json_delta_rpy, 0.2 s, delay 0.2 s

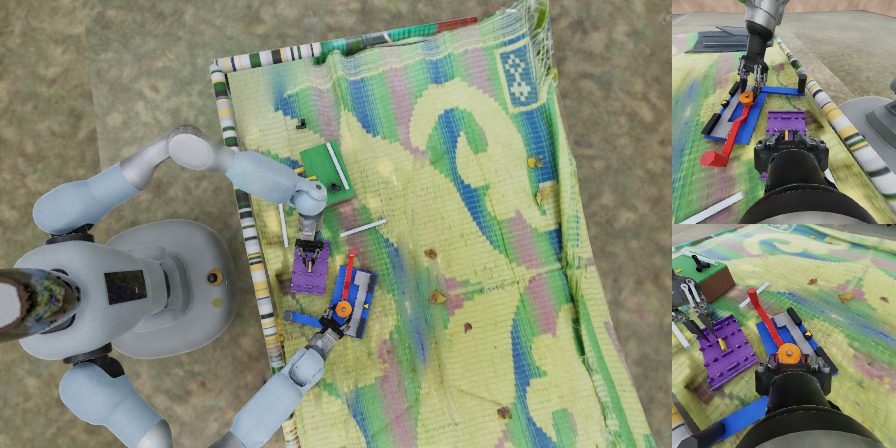R 620 -222 41, 44 34 -83, 59 -80 -1, 54. L 541 -52 63, -21 -64 -74, -95 31 0, 17. Camera 634 -57 1429, 2 9 -100, 97 -22 0

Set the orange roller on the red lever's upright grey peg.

{"right": {"position": {"x": 0.0, "y": -0.1, "z": -0.8}, "grip": 0.65}, "left": {"position": {"x": 3.7, "y": 7.7, "z": 4.4}, "rotation": {"roll": 0.9, "pitch": -0.2, "yaw": 0.4}, "grip": 0.18}}
